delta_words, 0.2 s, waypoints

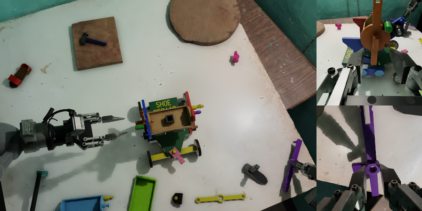R 414 878 123, -21 88 43, -87 -37 33, 23. L -100 764 212, 94 25 22, 22 0 -98, 39. Camera 922, 0 94 33, 100 0 0

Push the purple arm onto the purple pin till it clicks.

R left 18 up 25 away 13 tipnear 4 cw 1 tipleft 4 close 23 L right 0 open 1
